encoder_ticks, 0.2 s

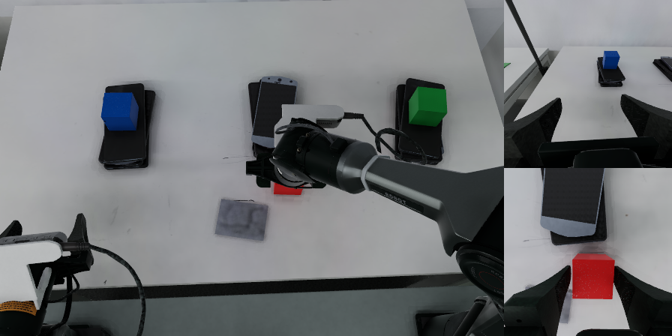R joints 47 105 -63 -16 46 59, 271 -64 37, 25 -2 -97, -4 -100 1, 66. L joints 2 -3 2 -4 27 0, 166 302 108, 91 6 -41, 8 -100 3, 94. Camera -13 11 728, 40 -2 -92, -2 -100 1
2586,3248,1335,1863,2572,2720,66,2073,2017,2074,2003,2359,2044,94

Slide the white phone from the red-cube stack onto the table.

2580,3227,1299,1878,2624,2694,70,2073,2017,2074,2003,2359,2044,94
